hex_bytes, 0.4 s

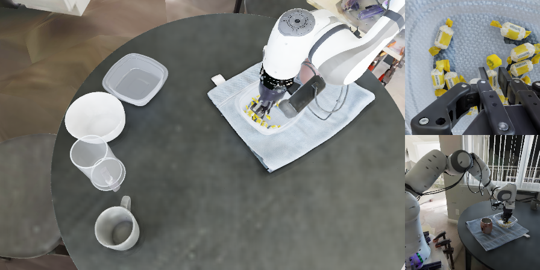R 184 742 461, 1 100 2, -73 2 -68, 21. Camera 763, 0 89 46, 100 1 0

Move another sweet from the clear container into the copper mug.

7F28058087FE7F7804FFF
